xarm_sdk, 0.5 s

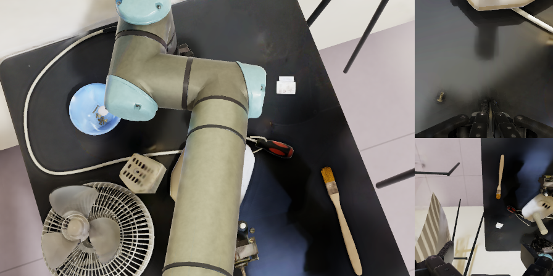R 379 -288 430, 48 -1 -88, -1 100 -1, 88. L 774 39 20, -5 0 -100, -32 95 1, 5. Camera 436 41 968, 21 -6 -98, -26 -97 0
right.set_servo_cartesian([379.3, -287.7, 429.6, -179.2, 28.6, -179.0])
right.set_gripper_position(850)
left.set_servo_cartesian([773.7, 39.2, 19.7, 179.3, -2.9, -161.3])
left.set_gripper_position(48)

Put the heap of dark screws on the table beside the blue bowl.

left.set_servo_cartesian([773.0, 39.0, 18.7, 179.2, -3.0, -161.4])
left.set_gripper_position(193)
